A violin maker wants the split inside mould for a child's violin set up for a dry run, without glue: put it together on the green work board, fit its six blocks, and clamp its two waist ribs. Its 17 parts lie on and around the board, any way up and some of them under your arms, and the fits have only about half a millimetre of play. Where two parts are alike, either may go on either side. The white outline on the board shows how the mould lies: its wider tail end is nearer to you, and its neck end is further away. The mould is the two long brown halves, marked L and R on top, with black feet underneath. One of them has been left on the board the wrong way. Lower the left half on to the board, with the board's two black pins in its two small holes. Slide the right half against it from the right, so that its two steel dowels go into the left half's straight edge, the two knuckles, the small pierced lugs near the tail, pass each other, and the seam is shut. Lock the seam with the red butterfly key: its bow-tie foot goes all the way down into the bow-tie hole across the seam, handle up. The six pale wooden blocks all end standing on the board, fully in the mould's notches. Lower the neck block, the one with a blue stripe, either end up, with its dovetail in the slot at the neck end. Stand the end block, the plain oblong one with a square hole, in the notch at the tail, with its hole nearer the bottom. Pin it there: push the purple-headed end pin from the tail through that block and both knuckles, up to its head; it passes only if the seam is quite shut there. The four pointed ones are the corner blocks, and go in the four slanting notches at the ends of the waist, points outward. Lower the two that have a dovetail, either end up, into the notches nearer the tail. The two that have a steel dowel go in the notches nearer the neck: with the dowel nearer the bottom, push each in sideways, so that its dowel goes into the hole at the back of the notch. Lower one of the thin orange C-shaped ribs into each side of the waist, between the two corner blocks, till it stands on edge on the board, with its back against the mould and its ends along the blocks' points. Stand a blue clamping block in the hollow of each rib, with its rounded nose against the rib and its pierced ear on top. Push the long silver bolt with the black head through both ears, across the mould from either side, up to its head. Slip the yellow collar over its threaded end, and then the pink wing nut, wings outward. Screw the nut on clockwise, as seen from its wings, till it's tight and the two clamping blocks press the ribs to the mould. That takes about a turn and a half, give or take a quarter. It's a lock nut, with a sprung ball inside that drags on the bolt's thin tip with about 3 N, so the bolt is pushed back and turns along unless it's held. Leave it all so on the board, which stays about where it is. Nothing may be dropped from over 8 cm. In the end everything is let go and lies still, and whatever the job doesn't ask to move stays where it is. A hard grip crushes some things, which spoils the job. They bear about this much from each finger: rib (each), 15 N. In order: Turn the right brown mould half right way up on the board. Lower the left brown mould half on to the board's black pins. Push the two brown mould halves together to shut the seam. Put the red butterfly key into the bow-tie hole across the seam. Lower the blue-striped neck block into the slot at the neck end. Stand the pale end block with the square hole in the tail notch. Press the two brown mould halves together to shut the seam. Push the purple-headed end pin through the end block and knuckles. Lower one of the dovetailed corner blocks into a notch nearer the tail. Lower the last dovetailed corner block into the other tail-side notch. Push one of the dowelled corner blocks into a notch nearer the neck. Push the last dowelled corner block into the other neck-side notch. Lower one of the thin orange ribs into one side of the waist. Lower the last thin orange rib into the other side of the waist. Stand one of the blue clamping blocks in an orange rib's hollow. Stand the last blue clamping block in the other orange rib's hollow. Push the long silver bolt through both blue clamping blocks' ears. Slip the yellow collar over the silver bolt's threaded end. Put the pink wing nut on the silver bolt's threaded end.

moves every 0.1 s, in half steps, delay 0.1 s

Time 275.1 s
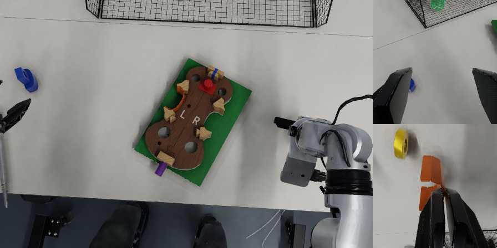C577 R549692293508597522404502527003e550643243 L423665305547550573584500446059e402651230

R424450518506502507500
R420456517505502505500
R418458517505504505500
R415460516503502505500
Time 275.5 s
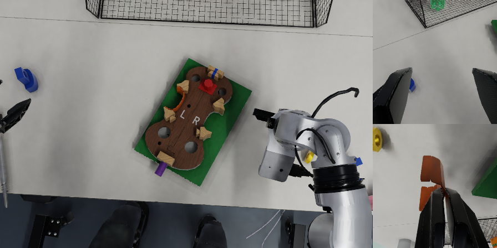C577 R539687295508597524404501529003e549642244 L423665305547550573584500446059e402651230

R417464515503504505500e479470523
R415466516503504503500e475466526
R421474512500506502500
R424484507499506504500
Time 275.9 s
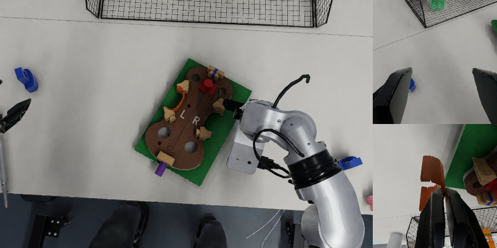C577 R524681297508597525405500531003e545639249 L423665305547550573584500446059e402651230

R432484510501504504500
R441482510503504503500e473474518
R451484509e477468516
R466488506
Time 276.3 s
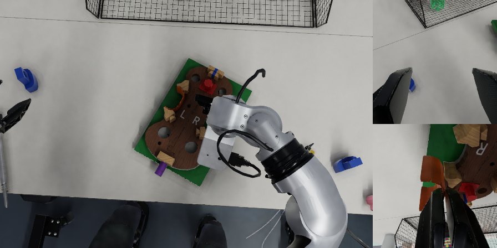C577 R514679299509596525406500533003e540637253 L423665305547550573584500446059e402651230

R472500502
R475500506
R477498507e487480507
R479496509503502503500e489476505
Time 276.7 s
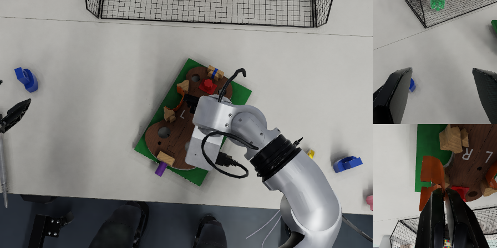C577 R510681299508597524405500533003e537635254 L423665305547550573584500446059e402651230

R483498506
R481502505
R479498505
R485494506
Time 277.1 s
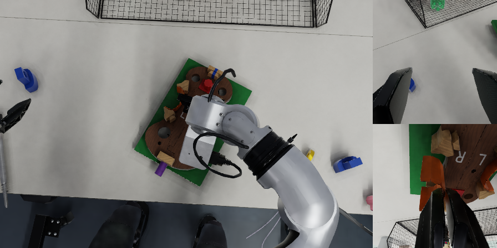C577 R507682299508597524406500533003e536634255 L423665305547550573584500446059e402651230

R491490506e496484501
R495490505e498484500
R495490503
R497490505
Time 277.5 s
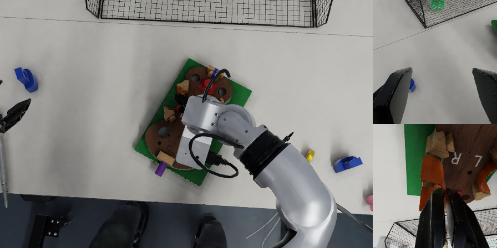C577 R507683299509597524406500533003e535633256 L423665305547550573584500446059e402651230

R495488505
R495490505
R497494503
R499496502
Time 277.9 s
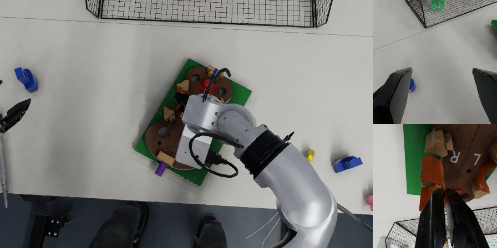C577 R507682300508597524406499534003e535632256 L423665305547550573584500446059e402651230

hold
hold
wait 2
R502500500498504500500
R501502498494506501500
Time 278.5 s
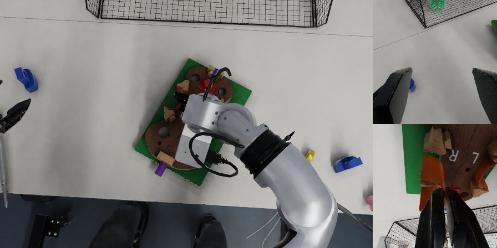C577 R506682300507597524406498534003e535632256 L423665305547550573584500446059e402651230

R501504498491506504500
R500504498489502505500
R500506498493500504500
R500510498e492490502
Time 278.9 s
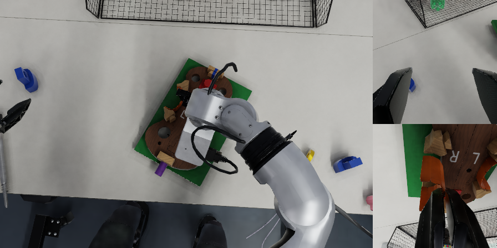C577 R507682300506598520407498537003e534632256 L423665305547550573584500446059e402651230

R498508499e494488501
R503510497
R505510497
R504506501
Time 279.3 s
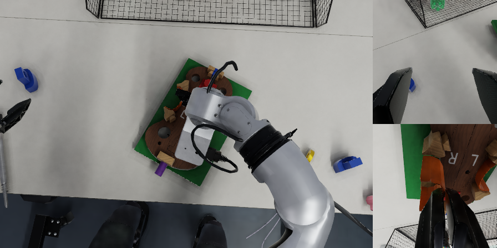C577 R506682300505598519407497536003e533631256 L423665305547550573584500446059e402651230

R505506503
R505506503
R502506500
R502506500499498496500
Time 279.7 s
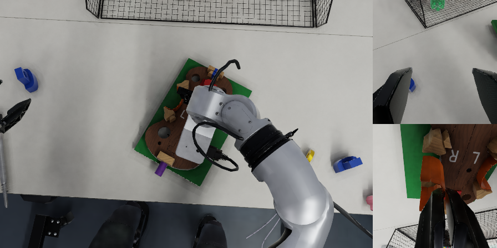C577 R507683300505598519407497537003e533631256 L423665305547550573584500446059e402651230

R501506498503498495500
R501506498506500492500e503488497
R501506498509500494500e505488497
R503508497508502492500
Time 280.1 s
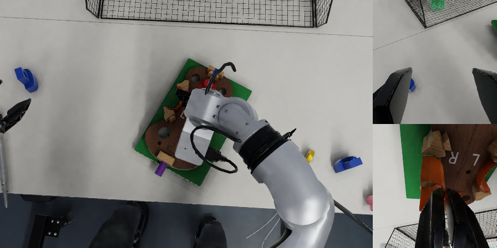C577 R506683300506597522407498536003e533630256 L423665305547550573584500446059e402651230

R503510495505502497500
R501510498
R502508500
R502506500
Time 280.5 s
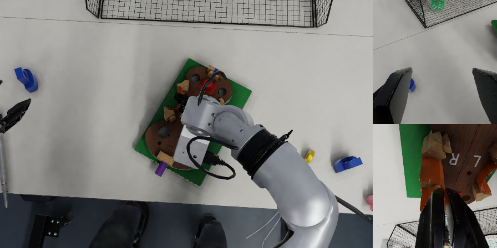C577 R506684300508597525407498536003e534629256 L423665305547550573584500446059e402651230

R504506499
R504506499
R504506499
R504506499
R502504500
hold
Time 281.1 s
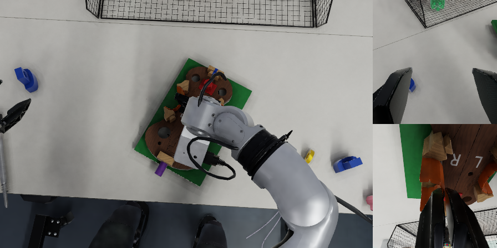C577 R507684300508597525407499537003e534630256 L423665305547550573584500446059e402651230

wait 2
R500506500500502500500
R500510502498506500500
R500514502
R502514501
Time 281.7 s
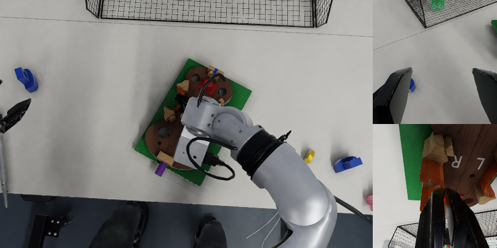C577 R507686300509597524408499538003e534631256 L423665305547550573584500446059e402651230

R502512500
R500510502
R500508502
R500506502
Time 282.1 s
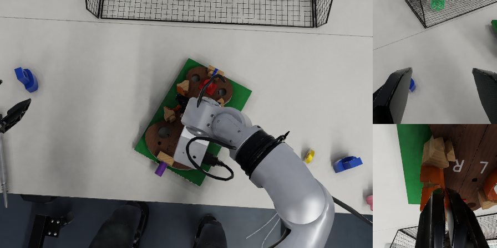C577 R507688300509597523408499539003e533632256 L423665305547550573584500446059e402651230

R502506500
R500504500
R500504500
R500504500
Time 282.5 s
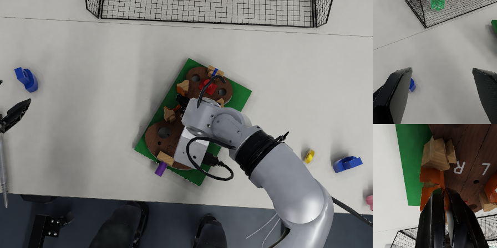C577 R507689300509597523408499539003e533632256 L423665305547550573584500446059e402651230

hold
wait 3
R498506500
R498512500
R500512500
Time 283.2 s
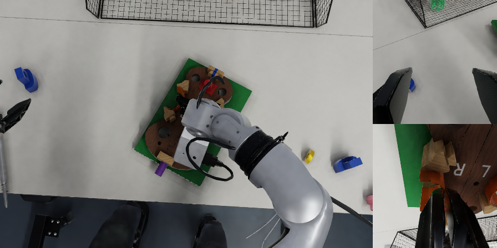C577 R507690300509597523408499539003e533633256 L423665305547550573584500446059e402651230

R500512502
R500514502
R500512502
R500510500
